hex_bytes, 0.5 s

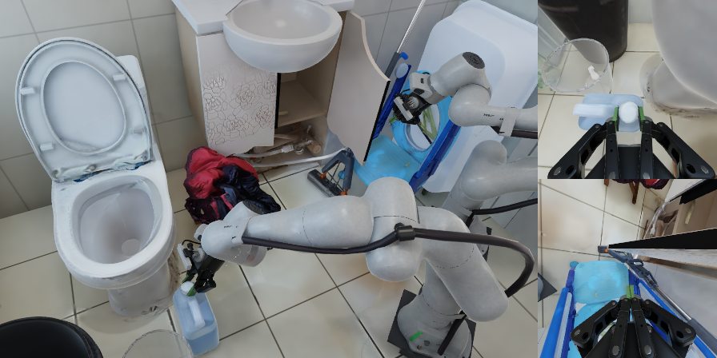R 485 804 1108, -38 87 31, -56 -49 67, 0. L -208 1064 564, -57 76 -31, -49 0 87, 39. Camera 1295, 3 72 70, 100 -4 0

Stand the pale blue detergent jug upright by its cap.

800800800800800800FFF8018007FE800800800FEE
